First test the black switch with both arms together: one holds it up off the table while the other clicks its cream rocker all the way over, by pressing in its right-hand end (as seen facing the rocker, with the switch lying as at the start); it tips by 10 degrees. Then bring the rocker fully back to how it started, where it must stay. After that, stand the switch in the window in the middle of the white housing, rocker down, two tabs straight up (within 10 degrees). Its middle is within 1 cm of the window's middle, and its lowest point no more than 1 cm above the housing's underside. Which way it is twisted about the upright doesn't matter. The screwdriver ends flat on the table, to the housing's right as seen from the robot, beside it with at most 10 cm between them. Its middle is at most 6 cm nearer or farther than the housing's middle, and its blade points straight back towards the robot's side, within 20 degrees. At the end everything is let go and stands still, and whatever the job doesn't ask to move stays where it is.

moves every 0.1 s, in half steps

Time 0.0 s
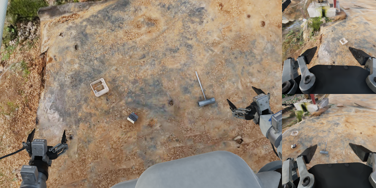C578 R584813312464563569590503543102e634716186 L419808278503558581600501495102e435724136

R482508498492502503460
R466516496483506508460
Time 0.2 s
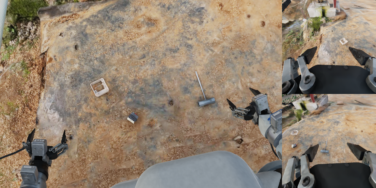C578 R583815311465566567591507542082e634717186 L419808278503558581600501495102e435724136

R426524494468510516460
R400534491455514520477
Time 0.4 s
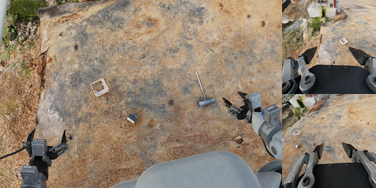C578 R579818309465571561592514537061e633719188 L419808278503558581600501495102e435724136

R376534492449518522488
R370538495447520521500
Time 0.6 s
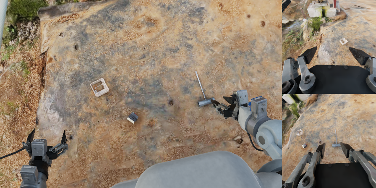C578 R564825305463581545593530523050e628732193 L419808278503558581600501495102e435724136

R363536498447522519500e467600599
R367540499446526515500e495574645
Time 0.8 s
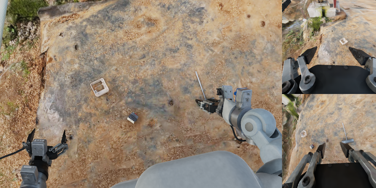C578 R553827304460584536592539511050e624740198 L419808278503558581600501495102e435724136

R373550487441524506500e471580647
R367554485439524506500e411600623
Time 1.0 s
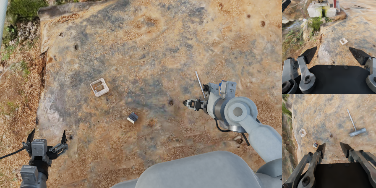C578 R539834300461591516590541488050e619750215 L419808278503558581600501495102e435724136

R364548492441526502500
R372550493444530499500
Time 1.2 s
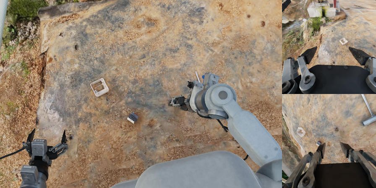C578 R529838298462592504589538475050e609758222 L419808278503558581600501495102e435724136

R372548495444530495500e370556612
R376552490443530488500e381534626
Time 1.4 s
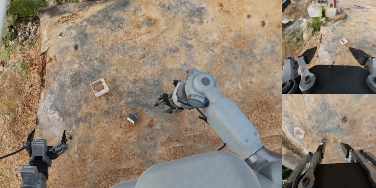C578 R515842296462592489585530457050e595764232 L419808278503558581600501495102e435724136

R388550495448526483500
R389548487450526483500
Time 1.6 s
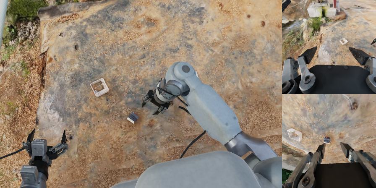C578 R500847294466590472580513442050e579767245 L419808278503558581600501495102e435724136

R420536492461520487500e416492586
R450526493473512490500e458484573
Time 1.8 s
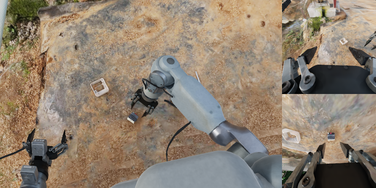C578 R492849293467587463577502436050e571766253 L419808278503558581600501495102e435724136

R487518504489504492500
R496506501
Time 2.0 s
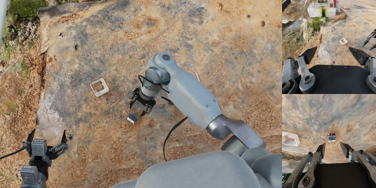C578 R491850293468586461576498435050e569765256 L419808278503558581600501495102e435724136

hold
hold
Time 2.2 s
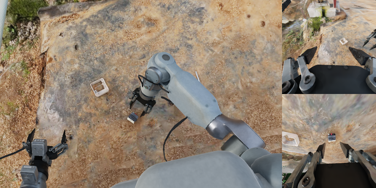C578 R491850293468586461576498435050e569765256 L419808278503558581600501495102e435724136

hold
R496510497
R494522497
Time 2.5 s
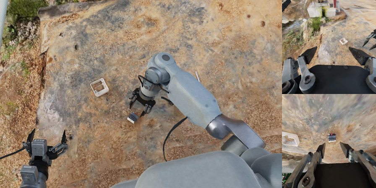C578 R490852293468586461576499435050e569765257 L419808278503558581600501495102e435724136

R491538493e509492521
R489548491e508490529
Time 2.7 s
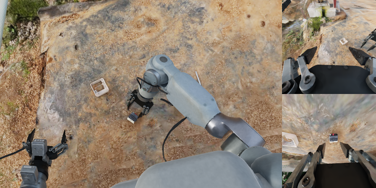C578 R488855292467586461576499435050e569764258 L419808278503558581600501495102e435724136

R503550492
R503542490
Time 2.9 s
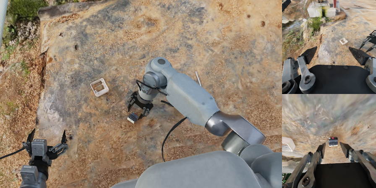C578 R489860292468586461576499435050e569764260 L419808278503558581600501495102e435724136

R497528494
R497516496e512488528
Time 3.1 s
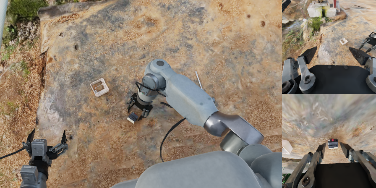C578 R487862290467586460576499435050e569764261 L419808278503558581600501495102e435724136

R498508500e518488529
R511506506
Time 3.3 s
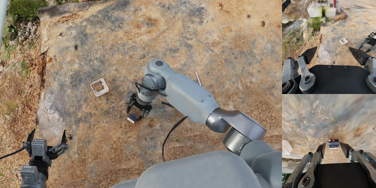C578 R488863291468586461576499435050e570762264 L419808278503558581600501495102e435724136

R504502501
hold
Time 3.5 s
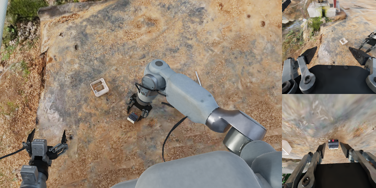C578 R488863291468586461576498435050e570762264 L419808278503558581600501495102e435724136

hold
R502500502500500500470
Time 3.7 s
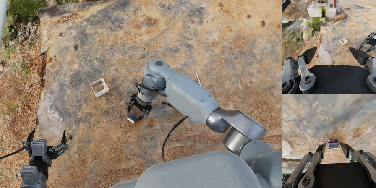C578 R488863291468586461576498435050e570762264 L419808278503558581600501495102e435724136

R500500502500500500470
R500500502500500500479
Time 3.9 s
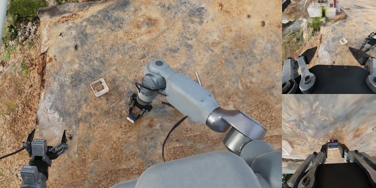C578 R488863291468586461576498435033e570762264 L419808278503558581600501495102e435724136

R500500500500500500488
R500500500500500500488
R500500500500500500488
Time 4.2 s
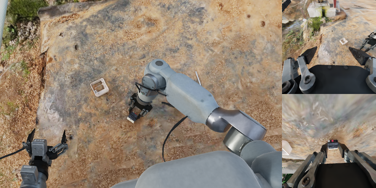C578 R488863291468586461576498435033e570762264 L419808278503558581600501495102e435724136

R500488500 L518506500500504500460
R500476500 L538514501502510500460
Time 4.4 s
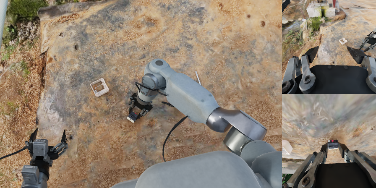C578 R488862291468586461576498435033e571762264 L422809278505558581600501493083e434724137

R498444500500496500490 L578528502502520498460
R494420499500494502490e539484529 L607542500503528496460
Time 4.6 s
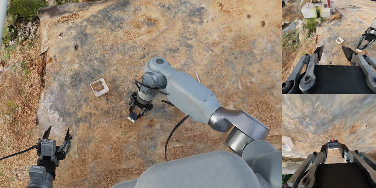C578 R488856290469586459577498436033e573762265 L430812278512557581599501485056e434725137

R485396508502488502490e538474547 L627548501504532497460
R492390515504480499490 L631552501504532497460
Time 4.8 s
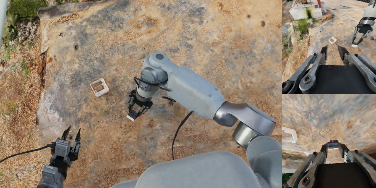C578 R488846291471586458580497440033e577759269 L443816278521555581597501474028e433728140

R482408512504484503490 L635552502504534497466
R487436508502490502490 L633552501506534497479
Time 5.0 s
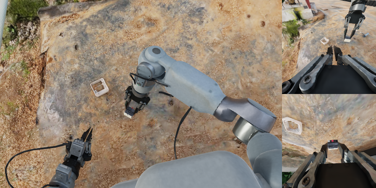C578 R486838292472586458582499443033e576758272 L453820278529554579594501465007e432730142

R498470502e517474539 L626552505506532497493
R497488504e521472541 L622552508505528495500
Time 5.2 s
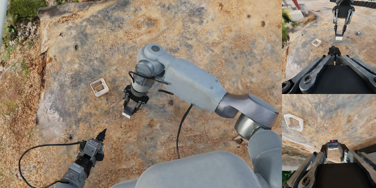C578 R485834292472586457583499444033e578756276 L469826279541551576588501452000e432736147

R509502505 L598546523504520497500
L576544536502512498500
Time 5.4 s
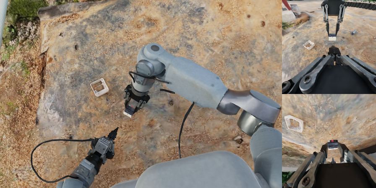C578 R486835292473586457583499445033e579754278 L478830281546550574585501447000e434742151

L544532536
Re508488517 L525522527
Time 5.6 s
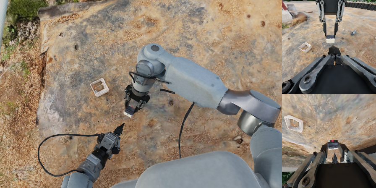C578 R486835292473586457583499445033e579754278 L482833285547549573584501446000e436745154

Re508486517 L508514513
R503500504 L503506504
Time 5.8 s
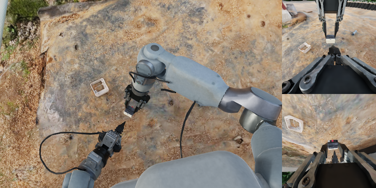C578 R486835293473586457583499445033e580753279 L483834286547549573584501446000e436747155

L500504498
hold
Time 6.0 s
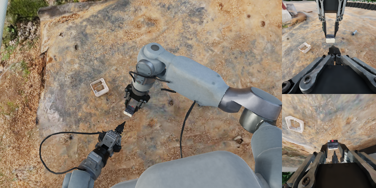C578 R486835293473586457583499445033e580753279 L483834286547549573584501446000e436747155

hold
hold
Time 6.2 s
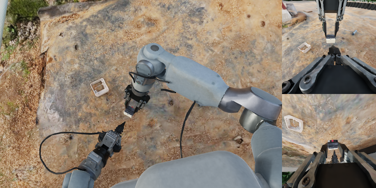C578 R486835292473586457583498445033e580753280 L483834286547549573584501446000e436747155

hold
hold
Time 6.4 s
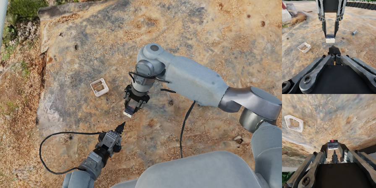C578 R486834292473586457583499445033e580753280 L483834286547549573584501446000e436747155

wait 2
L505496507
L509494511
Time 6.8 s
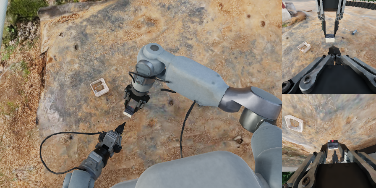C578 R486834292473586457583499445033e580753280 L483834286547550573584501446000e437747156

L514490520
L513492524
